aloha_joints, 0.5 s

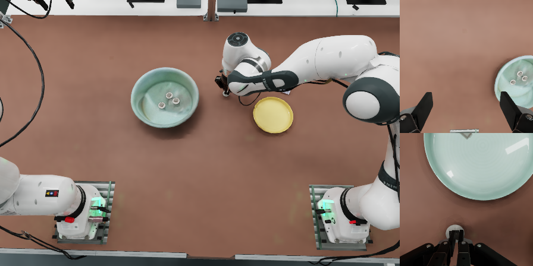R joints 23 43 21 -96 -20 135 76, 508 -81 32, -1 -1 -100, -39 -92 1, 10. L joints 2 8 0 -88 -3 97 0, 612 523 417, 3 -5 -100, 1 -100 5, 89. Camera -55 37 1038, 33 1 -94, 1 -100 -1
[0.030, 0.138, 0.004, -1.541, -0.050, 1.697, 0.006, 1.00, 0.396, 0.749, 0.364, -1.672, -0.353, 2.355, 1.327, 0.11]

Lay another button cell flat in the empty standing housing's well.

[0.030, 0.138, 0.004, -1.541, -0.050, 1.697, 0.006, 1.00, 0.400, 0.758, 0.361, -1.669, -0.353, 2.371, 1.326, 0.00]
